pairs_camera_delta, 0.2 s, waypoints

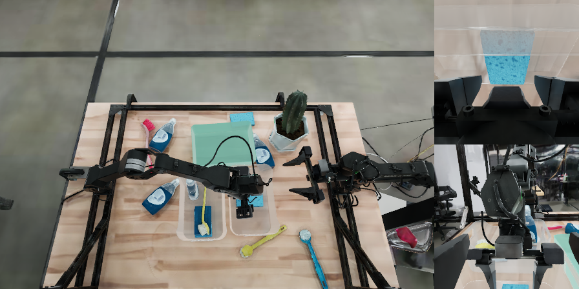R 231 106 869, -99 9 -8, -11 -88 46, 80. L 124 196 1011, 48 36 80, -2 -90 43, 71. Camera 1043, 0 -42 -91

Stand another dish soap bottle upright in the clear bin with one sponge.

R: position x=+0 y=+0 z=+0 | L: position x=+3 y=-32 z=-70 rotation rx=-0.4 ry=+1.9 rz=-0.9 grip=+1
